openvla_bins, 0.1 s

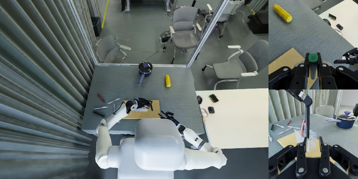R 231 206 1099, -67 -55 49, 73 -61 31, 33. L 136 104 1067, 78 -5 63, 57 47 -67, 15. Camera 1259, -2 -47 -88

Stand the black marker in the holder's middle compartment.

128 127 128 128 128 128 97 119 122 127 132 123 131 0
